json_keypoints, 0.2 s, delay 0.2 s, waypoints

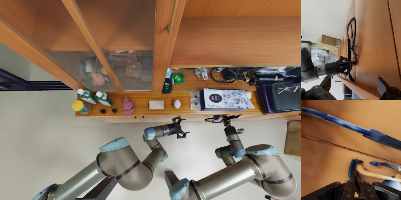R 579 -681 -151, 96 7 -27, -24 -31 -92, 5. L 489 -363 -71, 19 -92 -35, 98 20 0, 88. Camera 405 -87 926, 27 -1 -96, -2 -100 1
{"right": {"points": [464.4, -689.0, -118.4, 582.5, -676.7, -139.9, 576.4, -684.5, -162.9]}, "left": {"points": [465.8, -252.8, -28.9, 541.3, -352.1, -70.5, 436.0, -373.9, -70.6]}}

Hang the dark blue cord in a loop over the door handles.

{"right": {"points": [464.9, -687.1, -123.4, 581.9, -675.3, -149.6, 577.1, -683.7, -167.1]}, "left": {"points": [465.8, -252.9, -28.7, 541.3, -352.2, -70.3, 436.0, -374.0, -70.4]}}
